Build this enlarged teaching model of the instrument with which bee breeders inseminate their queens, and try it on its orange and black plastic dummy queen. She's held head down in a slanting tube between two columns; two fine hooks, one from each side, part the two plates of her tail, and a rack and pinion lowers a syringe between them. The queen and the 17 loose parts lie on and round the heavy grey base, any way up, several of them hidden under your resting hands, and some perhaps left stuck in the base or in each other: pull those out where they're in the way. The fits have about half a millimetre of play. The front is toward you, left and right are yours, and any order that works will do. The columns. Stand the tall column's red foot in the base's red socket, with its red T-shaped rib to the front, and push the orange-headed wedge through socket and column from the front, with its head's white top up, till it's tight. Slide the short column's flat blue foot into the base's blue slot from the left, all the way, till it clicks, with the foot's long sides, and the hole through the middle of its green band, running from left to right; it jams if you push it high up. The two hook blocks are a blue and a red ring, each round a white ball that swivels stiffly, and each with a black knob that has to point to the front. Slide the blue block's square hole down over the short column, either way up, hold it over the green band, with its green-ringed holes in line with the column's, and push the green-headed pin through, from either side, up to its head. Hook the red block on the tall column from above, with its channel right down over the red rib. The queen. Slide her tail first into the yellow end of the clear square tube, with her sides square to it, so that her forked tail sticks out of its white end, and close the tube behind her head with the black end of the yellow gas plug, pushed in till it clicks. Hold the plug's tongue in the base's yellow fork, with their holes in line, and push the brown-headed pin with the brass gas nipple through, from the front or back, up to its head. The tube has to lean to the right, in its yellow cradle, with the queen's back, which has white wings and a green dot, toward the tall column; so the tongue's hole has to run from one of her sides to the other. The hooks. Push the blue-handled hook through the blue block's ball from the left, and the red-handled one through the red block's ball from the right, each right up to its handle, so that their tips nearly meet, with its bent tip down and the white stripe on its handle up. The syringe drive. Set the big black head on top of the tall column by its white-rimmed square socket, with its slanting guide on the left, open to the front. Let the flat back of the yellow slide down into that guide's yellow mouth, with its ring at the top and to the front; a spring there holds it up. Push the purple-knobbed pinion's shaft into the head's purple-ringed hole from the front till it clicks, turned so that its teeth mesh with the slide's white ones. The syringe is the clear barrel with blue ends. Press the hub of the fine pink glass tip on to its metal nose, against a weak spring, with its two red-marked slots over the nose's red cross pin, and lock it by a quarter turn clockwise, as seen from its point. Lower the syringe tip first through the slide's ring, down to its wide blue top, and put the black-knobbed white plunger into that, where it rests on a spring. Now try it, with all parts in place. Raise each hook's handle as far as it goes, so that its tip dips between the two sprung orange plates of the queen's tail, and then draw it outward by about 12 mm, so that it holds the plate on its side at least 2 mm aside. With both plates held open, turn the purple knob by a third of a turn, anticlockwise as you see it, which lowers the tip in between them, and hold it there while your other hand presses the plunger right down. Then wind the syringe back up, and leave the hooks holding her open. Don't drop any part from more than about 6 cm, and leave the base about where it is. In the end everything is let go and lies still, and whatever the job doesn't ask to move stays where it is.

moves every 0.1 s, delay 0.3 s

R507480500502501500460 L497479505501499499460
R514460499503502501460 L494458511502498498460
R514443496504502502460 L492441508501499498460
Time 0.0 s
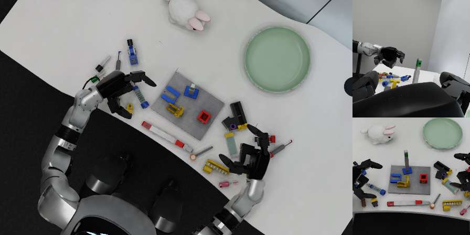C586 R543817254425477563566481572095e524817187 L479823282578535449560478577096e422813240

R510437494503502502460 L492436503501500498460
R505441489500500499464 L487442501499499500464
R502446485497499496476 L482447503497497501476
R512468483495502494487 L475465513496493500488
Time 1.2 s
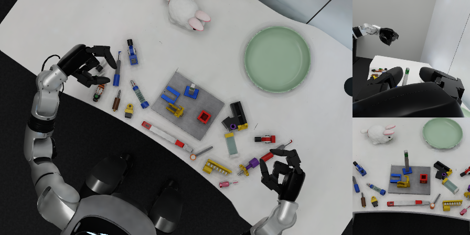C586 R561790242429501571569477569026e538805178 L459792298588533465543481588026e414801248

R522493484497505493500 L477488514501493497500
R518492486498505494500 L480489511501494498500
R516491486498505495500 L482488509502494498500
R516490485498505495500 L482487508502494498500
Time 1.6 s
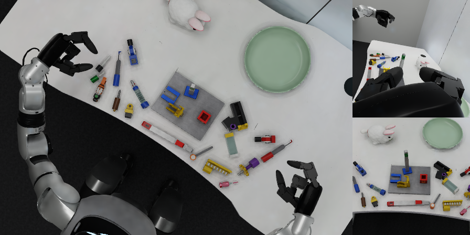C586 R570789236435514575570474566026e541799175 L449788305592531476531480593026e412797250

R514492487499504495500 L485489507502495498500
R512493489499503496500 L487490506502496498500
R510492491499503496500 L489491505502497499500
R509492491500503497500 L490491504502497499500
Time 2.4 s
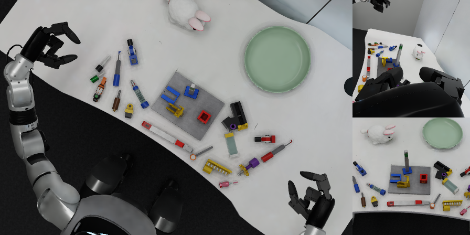C586 R576786230440523576571472565026e543795173 L441784309595528485521477595026e411794250

R505494495501502498500 L496495501
R504494496 L498496501
R504495497 L498496501
R504495497 L498496501
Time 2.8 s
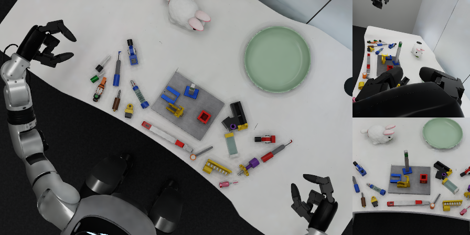C586 R577786229441525577571472564026e543794173 L439783310595527487519477595026e410794251

R503495497 L498496501
R502496497 L498498500
R502497498
hold
hold
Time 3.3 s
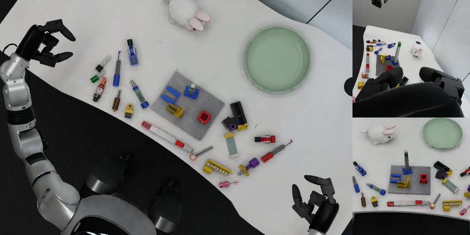C586 R578785228442525578572471563026e543794173 L439782310595527488519476595026e410793251

hold
hold
R500524504489502496494 L507496507499498508495
R500548507478504492494 L514492514498496516495
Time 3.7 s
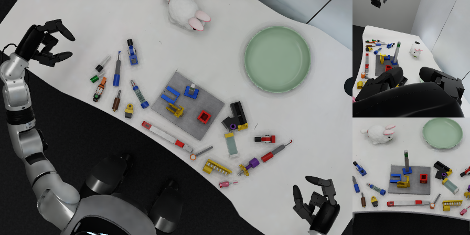C586 R578785228442525578572471563026e543794172 L438782310595527488519476595026e411792252

R496566507471503488495 L523519518497496526500
R493572505469501487500 L527552519495496531500
R489572501470498485500 L530569515498499535500
R486572498470496484500 L532568511503502537500
R481570494471493483500 L532562505507506538500
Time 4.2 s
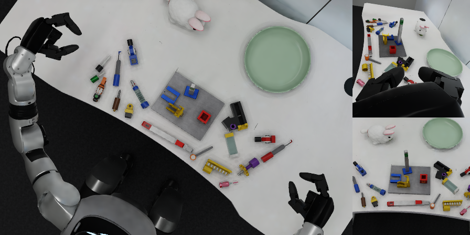C586 R578804230450553568572482567022e542796171 L445786315586550491520483596023e414789255

R478569492472490482500 L532556502509509537500
R473566489475486481500 L531548499512513535500
R470564488477483480500 L530543497514515534500
R479540492485488487500 L530537495516517532500
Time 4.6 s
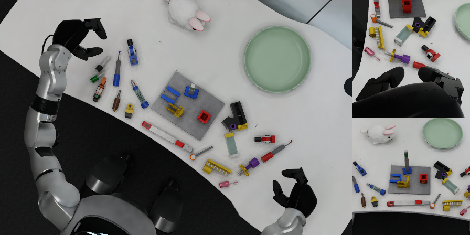C586 R572829228459582541564494577022e540800169 L456808317556582490532490594023e420792257

R490517497493494493500 L531532494517519530500
R498504499 L532527493518521528500
R499502500 L532524491519523527500
R500502499 L533522489519525525500
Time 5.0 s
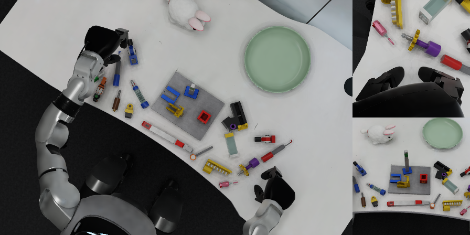C586 R564844225469594517551501586022e537803167 L466823315519598497554492584023e426795258

R500502499 L534520488520526523500
R499502499 L529533490517522518500
L523547492514518514500
L513534497508510508500
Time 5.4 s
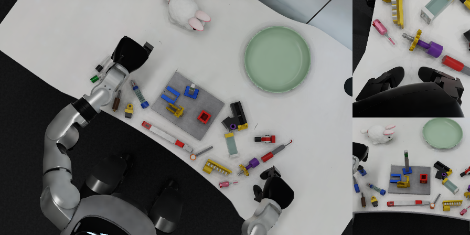C586 R564844225470594517551501586022e537803167 L477832310491598517578496563023e433797257

L503515501504504505500
L502500502502502502500
L506497500
L507497500
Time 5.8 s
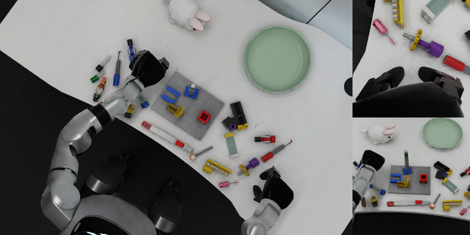C586 R564845224470594517551501586022e537803167 L482844308483594528586500551023e439801256

L506496501
L504497501
L503499500
hold
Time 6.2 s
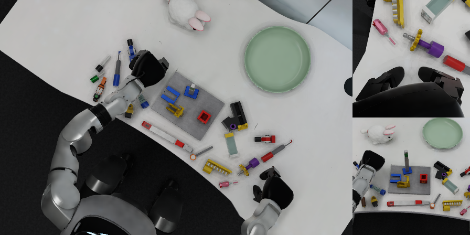C586 R564845224470594517551501586022e537803167 L482844308483594529587500550023e440800256

hold
hold
R500504501 L501504500
R499507502501500500500 L502507499
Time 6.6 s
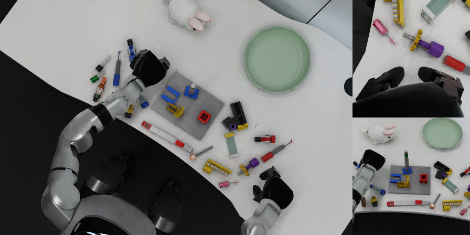C586 R564845224470594517551501586022e537804167 L483844308483594530587500549023e440800256

R499509501 L501509500
R499507501 L500506500
R499506501 L499505501
R499505501 L499505500
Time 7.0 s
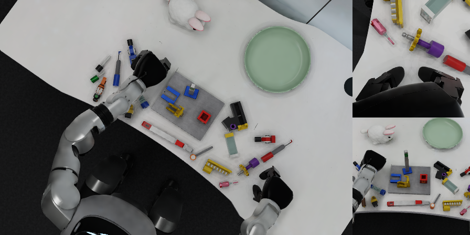C586 R563846225470594518552500585022e536804167 L484846308483594530587500549023e441801255

R500505501 L499506500
R500504501 L499505500
R500505501 L500505500
R499505501 L500505500
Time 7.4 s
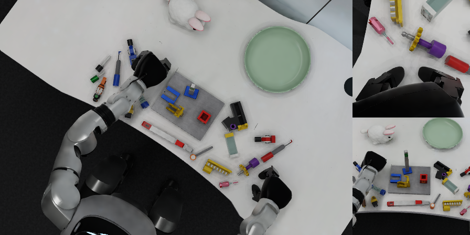C586 R563848225470594518552500585022e536805168 L484847308483594530587500549023e443801255

R499503501 L499504500
R499501502 L499502500
hold
hold
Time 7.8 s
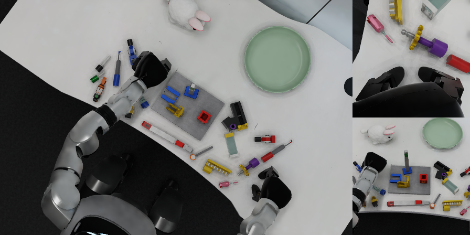C586 R563850225470594518552500585022e536805168 L484849308483594530587500549023e444801255

R499502501 L500503499
R500504501 L500504499
R500505500 L500505500
R500505500 L499505500
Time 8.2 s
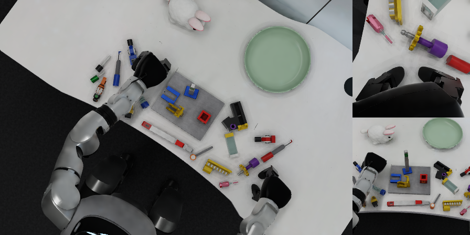C586 R563850225470594518552500585022e536806169 L484849308483594530587500549023e445801255

R499505500 L498505500
R499505500 L498505498
R499505500 L498505498
R499504500 L498505498
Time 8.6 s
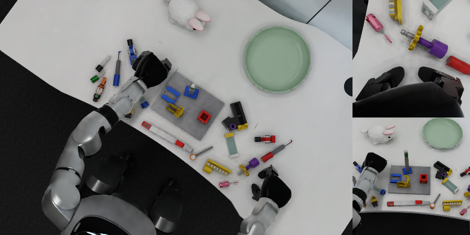C586 R564850225470594518551500586022e536806169 L484849309484594531587499549022e446801254

R498505499 L497504498
R498505499 L497505497
R498504499 L498504497
R498505499 L497504497
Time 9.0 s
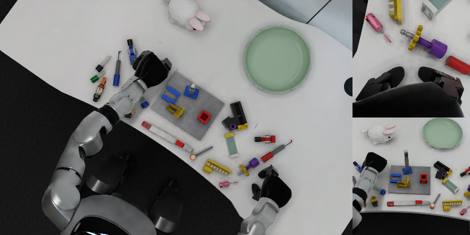C586 R564850225471594518550499586022e536806169 L484849309484594531587499549021e447801254

R498505499 L498504497
R498505499 L498504497
R498505499 L498504498
R498504499 L499504498
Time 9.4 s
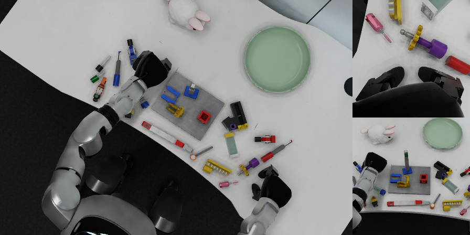C586 R564850225471594518551499586022e536806169 L484849309484594531587498549021e446801254

R498504499 L498503498
R498505499 L498503498
R498505499 L499503498
R498505499 L498503499
R498505499 L499503499
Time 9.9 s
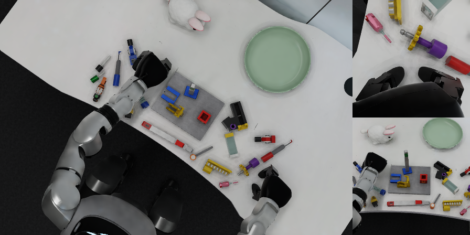C586 R564850225471594518551499586022e536806169 L484849309484594531587498549021e446801254

R498505499 L499503498
R498505499 L499503498
R498505499 L499503498
R498505499 L498503498
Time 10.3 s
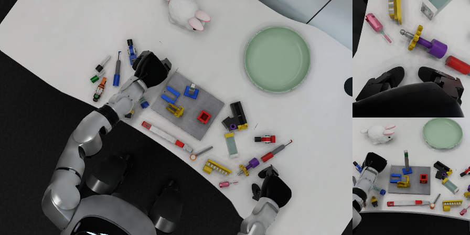C586 R564850225471594518551499586022e536806169 L484849309484594531587499549021e446801254

R500498500 L499495499
R501492501500500500500 L500486500500500500500
R500485501 L493467498500500497500
R501478501 L487449500502498493500
R500465500 L511440499501494479500
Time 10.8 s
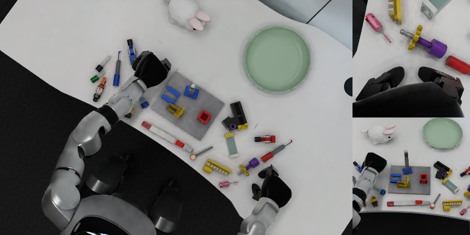C586 R564850225471594518551500586022e536805169 L483849308482594529587502549021e442801255

R498454499 L538443497498490467500
R498466500 L543452499494484462500
R498484501 L536457503492480462500
R499497500 L532463501489477465500
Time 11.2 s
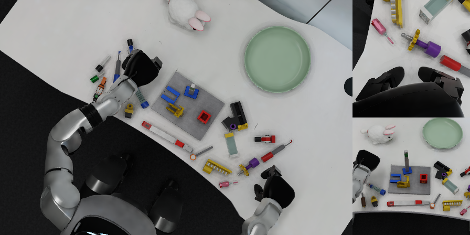C586 R564839225472595517550500586022e538802167 L483837306493597525584492554021e434801256

R500498500 L528468499486476468500
R500498500 L525474492482476473500
L523478487479476476500
L522486479477478483500
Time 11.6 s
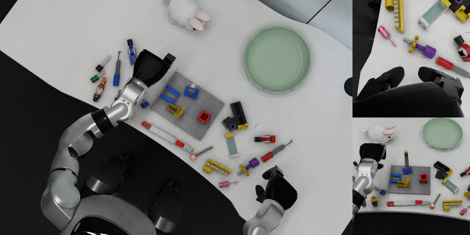C586 R564835225471594517550499586022e539800166 L495829303527596510560476576021e441803253

L520493474475481489500
L520503483483487494500
L520512493492492496500
L517517502499495499500
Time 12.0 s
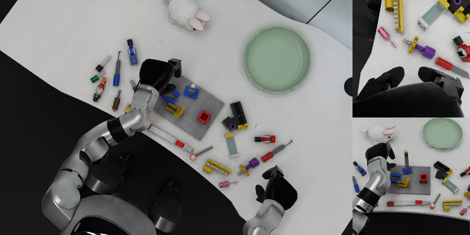C586 R564835225471594518551499586022e539800166 L503828294545589489535494593021e451805250

L515515506502498499500
L510504507504499499500
L506496506504499498500
L505489506505499498500
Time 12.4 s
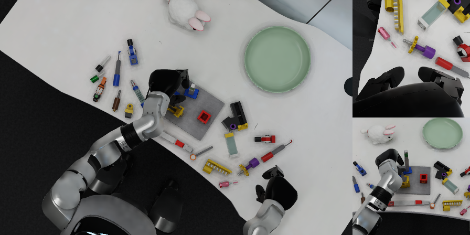C586 R564835225471594518551499586022e539800166 L509836290546587483529504596021e457804247

L505488505504500498500
L505488505504500498500
L505487505504500498500
L504490504504500499500
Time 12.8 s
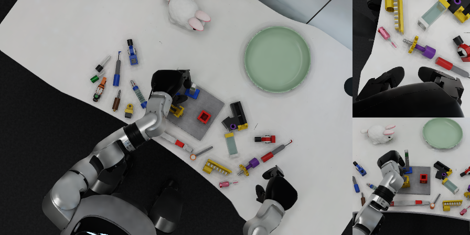C586 R564835225471594518551499586022e539800166 L509838291546587483528504596021e459803246

L502493503503500499500
L501496502
L501498501
hold
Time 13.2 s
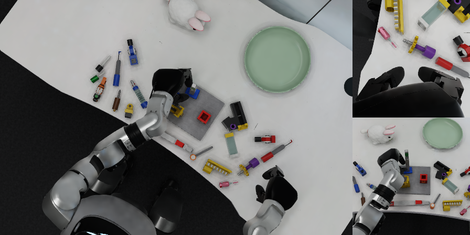C586 R564835225471594518551499586022e539800166 L510836292548587485528501596021e460803246

hold
hold
hold
L501501501500502500507
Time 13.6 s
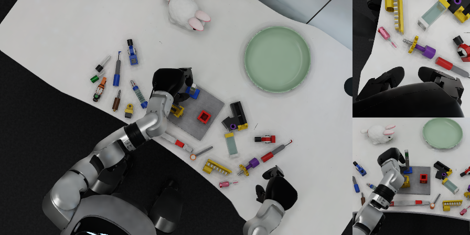C586 R564835225471594518551500586022e539800166 L511835292548587486529500596021e460803247

L503501502500504500507
L505505501500504500505
L506509499499502500505
L505511497499500500505
L505510497498500499505
L504509497
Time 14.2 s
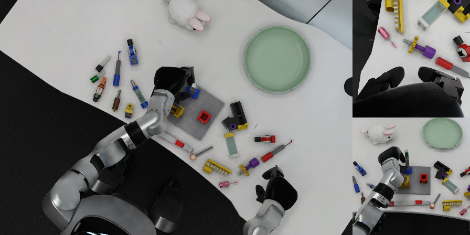C586 R564835225471594518551500586022e539800166 L512836292547587485532498595021e461802247

L504508498
L504508497
L505508497
L503506497
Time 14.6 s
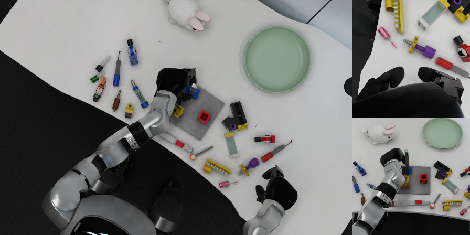C586 R564835225471594518551500586022e539800166 L513839292547587485532499595021e463800246

L502504498
L501502498
L500502498
hold
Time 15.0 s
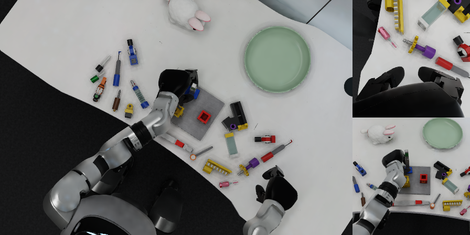C586 R564835225471594518551500586022e539800166 L514841292547587485533499594021e464799246

L501501498
L500502498
L499502499
hold
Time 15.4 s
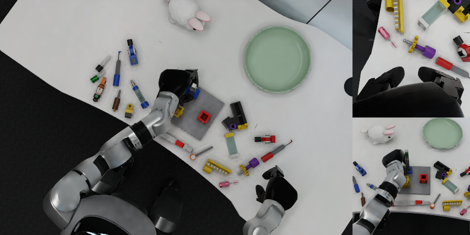C586 R564835225471594518551500586022e539800166 L515841291548587485532499595021e464799246

hold
L500500500500500500477
L500500500500500500477
L500500500501500500487
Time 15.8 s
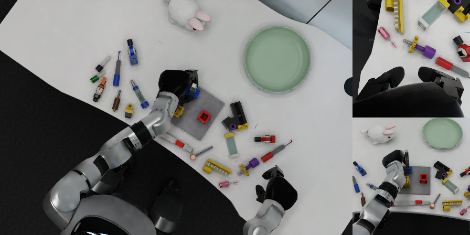C586 R564835225471594518551500586022e539800166 L514841291548587484532500595021e464799246

L500500500501500500489
L500500501501500501489
L500500500500500501489
hold
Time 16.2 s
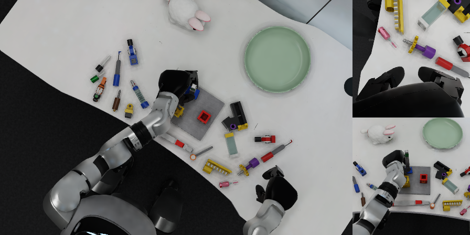C586 R564835225471594518551500586022e539800166 L515841291548586484532500595015e464799246

hold
hold
hold
L500491500
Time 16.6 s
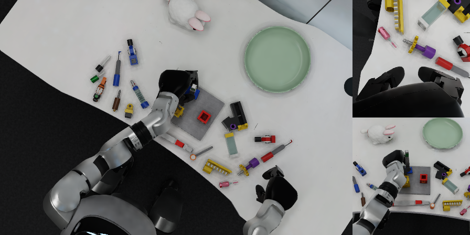C586 R564835225471594518551500586022e539800166 L515841291547587484532500595015e464799246

L500482500
L491463511502501497490
L482449523503501495490
L470441520503506496490
L465440509502512498490
L467482500502516500490
